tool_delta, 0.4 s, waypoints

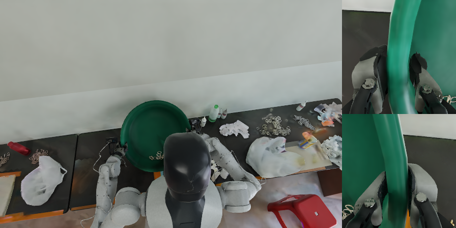R 100 1163 621, -51 46 72, 86 26 44, 19. L -346 1166 509, 11 47 87, 97 -25 2, 21. Camera 1400, -2 84 54, 100 2 0

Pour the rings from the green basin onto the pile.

R538589472496523495481 L532591553490521509479
